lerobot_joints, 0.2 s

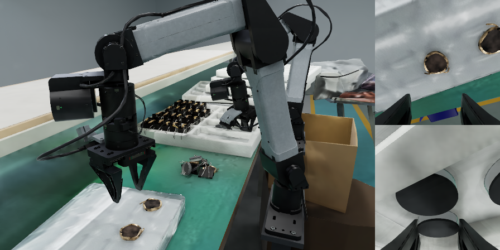R joints 10 86 43 -59 14 -48, 179 -239 38, -15 -27 -95, 86 -51 1, 39. L joints 37 107 91 -75 0 57, 276 441 131, -2 0 -100, -34 -94 0, 50. Camera 1 836 411, 34 -88 -32, -93 -36 -1
{"right_j1.pos": 9.8, "right_j2.pos": 86.1, "right_j3.pos": 43.1, "right_j4.pos": -58.5, "right_j5.pos": 13.7, "right_j6.pos": -47.5, "right_grip.pos": 39, "left_j1.pos": 37.2, "left_j2.pos": 107.0, "left_j3.pos": 91.0, "left_j4.pos": -74.6, "left_j5.pos": -0.5, "left_j6.pos": 57.2, "left_grip.pos": 51}

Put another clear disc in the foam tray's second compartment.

{"right_j1.pos": 10.6, "right_j2.pos": 85.1, "right_j3.pos": 46.5, "right_j4.pos": -62.2, "right_j5.pos": 12.2, "right_j6.pos": -48.6, "right_grip.pos": 49, "left_j1.pos": 37.2, "left_j2.pos": 107.0, "left_j3.pos": 91.0, "left_j4.pos": -74.6, "left_j5.pos": -0.5, "left_j6.pos": 57.2, "left_grip.pos": 50}
